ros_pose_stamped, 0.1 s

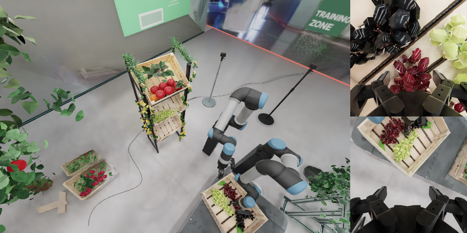R 551 -12 457, 30 17 -94, 85 41 34, 85. L 530 298 36, 1 -1 -100, 54 -84 1, 85. Camera 988 -97 1559, -45 -41 -79, -67 74 0
right_pose: {position: {x: 0.5506, y: -0.0117, z: 0.4571}, orientation: {x: 0.522, y: 0.835, z: 0.154, w: 0.081}}
right_gripper: {position: 0.0848}
left_pose: {position: {x: 0.5305, y: 0.2981, z: 0.0362}, orientation: {x: 0.960, y: 0.279, z: 0.006, w: 0.005}}
left_gripper: {position: 0.0849}

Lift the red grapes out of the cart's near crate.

right_gripper: {position: 0.0849}
left_pose: {position: {x: 0.5313, y: 0.2977, z: 0.0340}, orientation: {x: 0.960, y: 0.279, z: 0.006, w: 0.005}}
left_gripper: {position: 0.0450}
